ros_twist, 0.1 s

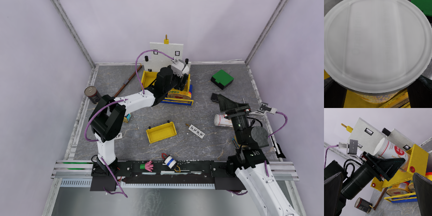R 251 -228 288, 96 14 24, 28 -50 -82, 83. L 453 -62 190, 77 -59 -25, -61 -79 -2, 64. Camera -108 16 857, 49 3 -87, 1 -100 -3

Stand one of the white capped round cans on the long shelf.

right_twist: {linear: {x: 0.000, y: 0.000, z: 0.000}, angular: {x: 0.00, y: 0.00, z: 0.00}}
right_gripper: {position: 0.084}
left_twist: {linear: {x: 0.017, y: -0.006, z: -0.030}, angular: {x: -0.13, y: -0.05, z: -0.05}}
left_gripper: {position: 0.023}
